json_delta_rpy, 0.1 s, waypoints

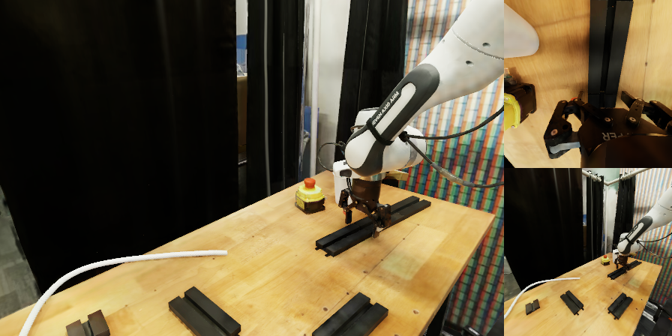R 535 -163 8, 0 0 -100, -100 0 0, 84. Camera 87 492 482, 78 -51 -35, -56 -83 -4

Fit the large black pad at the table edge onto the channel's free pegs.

{"arm": {"position": {"x": -0.1, "y": 0.3, "z": 12.2}, "rotation": {"roll": -0.1, "pitch": -0.1, "yaw": -0.1}, "grip": 0.99}}
